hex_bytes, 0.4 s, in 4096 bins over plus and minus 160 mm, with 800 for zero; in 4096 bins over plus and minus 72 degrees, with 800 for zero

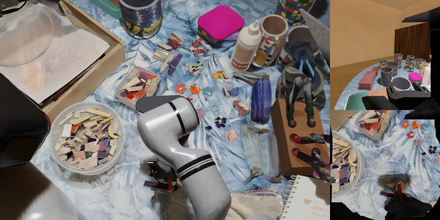R 12 910 243, 0 100 0, 100 0 5, 12. L -205 718 644, 82 27 51, 53 -1 -85, 62. Camera 959, 0 91 41, 100 0 0

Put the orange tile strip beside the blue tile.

708A6091F7FE82F9FFE05800800800800800800000
